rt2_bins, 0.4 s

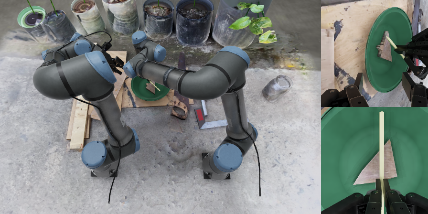R 510 87 89, -13 -12 -98, -68 73 0, 5. L 523 239 146, -12 -72 -68, -12 -67 73, 60. Camera -196 4 1071, 46 0 -89, 2 -100 1

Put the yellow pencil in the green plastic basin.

0 129 128 111 128 128 128 255 128 128 128 128 128 128 80
